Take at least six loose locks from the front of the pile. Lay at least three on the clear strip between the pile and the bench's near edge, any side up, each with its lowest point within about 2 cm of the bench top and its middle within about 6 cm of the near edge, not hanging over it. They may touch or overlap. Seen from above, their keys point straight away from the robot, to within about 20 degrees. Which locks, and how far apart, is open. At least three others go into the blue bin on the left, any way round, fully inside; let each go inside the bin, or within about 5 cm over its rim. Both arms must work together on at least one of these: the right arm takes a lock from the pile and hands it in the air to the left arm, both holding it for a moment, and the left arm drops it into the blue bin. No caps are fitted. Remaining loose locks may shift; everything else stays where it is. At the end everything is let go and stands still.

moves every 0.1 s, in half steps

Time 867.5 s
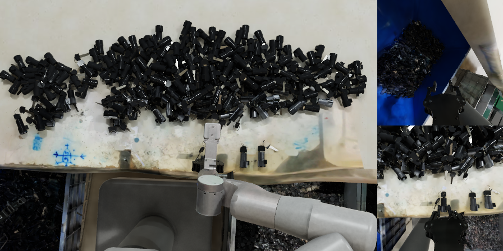C585 R514818252502594534600500493025e582722212 L365849218530587539571453553044e335714177

R513506493 L496494500
R506512494502498501490 L497496501
R505516491 L497496501
R505514491498498499490 L497496501
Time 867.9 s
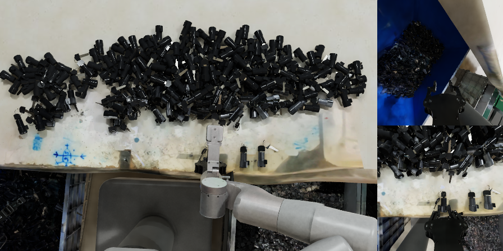C585 R515820251502594534600500495025e583723211 L364848218530587539571453553044e335714176

R504512493 L496496498
R504512493500498500490
R504512493
R506510494500498500490 L500498500
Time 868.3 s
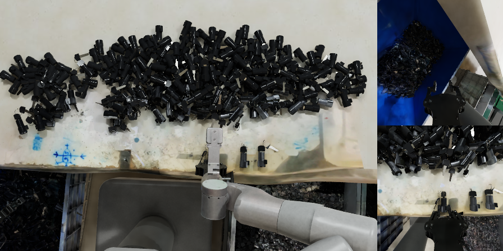C585 R515822249501594534600500496025e583723210 L364848218529587539571453553044e335713176

R504506497
hold
hold
hold
R502500501500500500521
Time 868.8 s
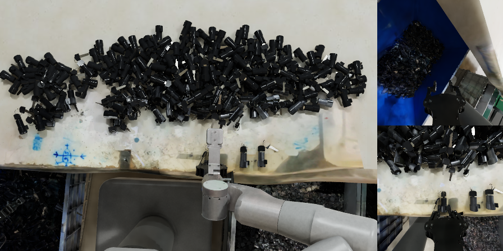C585 R516822249501594534600500497025e583723210 L364848218529587539571453553044e335713176

R500500500500500500521
R499500502500500500517
hold
hold
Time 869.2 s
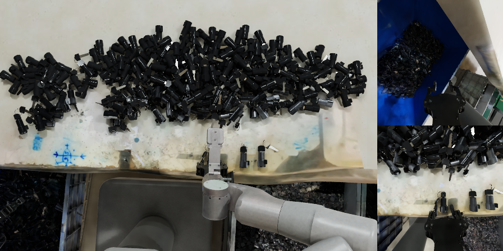C585 R516822249501594534600500497043e583723210 L364848218529587539571453552044e335713176

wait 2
R498482504496500500500
R498464508491500500500
R501446514490500501500
R503438511490502501500
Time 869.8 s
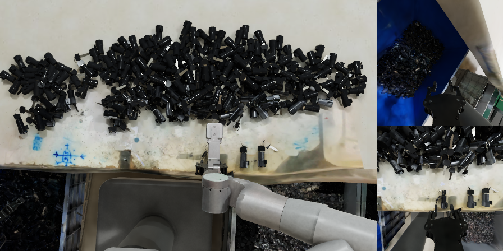C585 R515816249501597525600500497043e584720209 L364848218529587539571453552044e335713176

R502440508491502500500
R499446502493500501500
R501468503
R501494498
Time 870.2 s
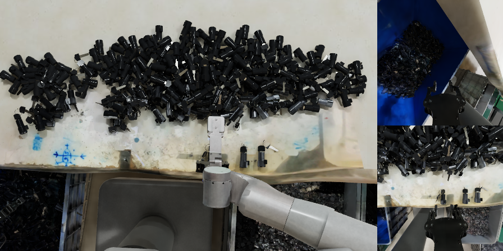C585 R515807250501598522600500497043e585719206 L364848218529587539571453552044e335713176

R501502494
hold
hold
hold
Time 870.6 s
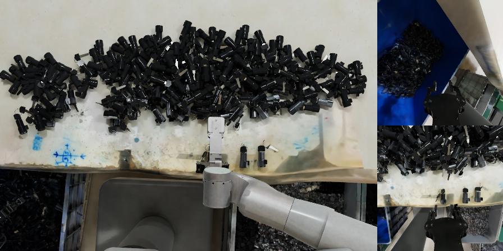C585 R515807249501598521600500497043e585720206 L364848218529587539571453552044e335713176

hold
hold
hold
hold
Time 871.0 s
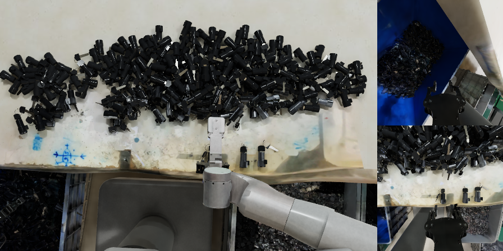C585 R516807249501598521600500497043e585720206 L364848218529587539571453552044e335713176

hold
hold
hold
hold
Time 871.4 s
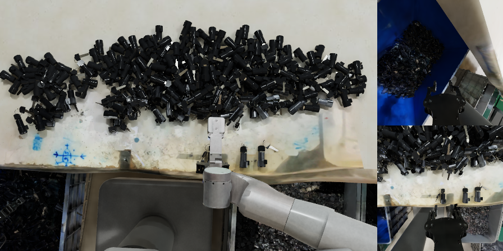C585 R516807249501598521600500497043e585720206 L364848218529587539571453552044e335713176

done
